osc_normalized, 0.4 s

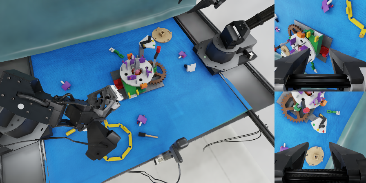R 73 -226 313, 16 55 -82, 75 47 46, 39. L -141 127 186, 17 -53 -83, -13 82 -55, 35. Camera -331 135 646, 42 -20 -89, -39 -92 2

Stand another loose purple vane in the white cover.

[-0.001, -0.053, -0.022, 0.025, -0.018, -0.012, -0.25, -0.098, -0.109, -0.229, 0.023, -0.259, -0.271, 0.11]
